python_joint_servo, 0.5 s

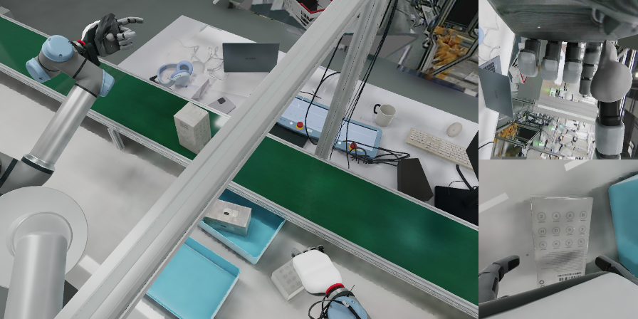R joints 29 -64 123 -224 -82 -129, 436 -88 127, 7 17 -98, 38 91 19, 106, tips -28 55 215, -30 183 214, -33 93 138, -54 91 136, -77 93 132. L joints -103 -109 -89 20 114 -12, 718 821 540, 57 -79 22, 82 53 -21, 106, tips 5 64 206, 3 192 204, 21 107 130, 41 110 127, 63 116 119. Camera 19 -113 1278, 48 33 -82, 56 -83 0
right.servo_j([0.508, -1.121, 2.144, -3.913, -1.424, -2.254])
right.gripper.move(0.106)
right.move_thumb(-0.028, 0.055, 0.215)
right.move_index(-0.030, 0.183, 0.214)
right.move_middle(-0.033, 0.093, 0.138)
right.move_ring(-0.054, 0.091, 0.136)
right.move_little(-0.077, 0.093, 0.132)
left.servo_j([-1.802, -1.905, -1.547, 0.354, 1.981, -0.205])
left.gripper.move(0.106)
left.move_thumb(0.005, 0.064, 0.206)
left.move_index(0.003, 0.192, 0.204)
left.move_middle(0.021, 0.107, 0.130)
left.move_ring(0.041, 0.110, 0.127)
left.move_little(0.063, 0.116, 0.119)

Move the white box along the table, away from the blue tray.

right.servo_j([0.490, -1.139, 2.101, -3.852, -1.407, -2.260])
